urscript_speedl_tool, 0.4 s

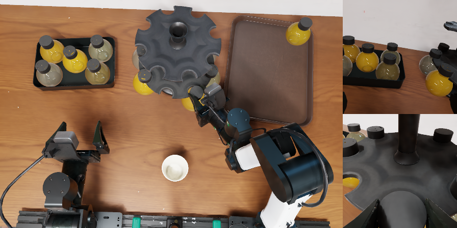R 90 794 344, -55 18 82, 83 0 55, 40. L -220 712 213, 3 8 100, 99 -16 -1, 93. Camera 905, 2 94 33, 100 -2 0

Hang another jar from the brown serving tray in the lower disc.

speedl(in_tool([0.001, 0.003, 0.011, 0.00, 0.00, 0.00]), a=5) # right
rq_move(161) # right
speedl(in_tool([0.000, 0.000, 0.000, 0.00, 0.00, 0.00]), a=5) # left
rq_move(2) # left
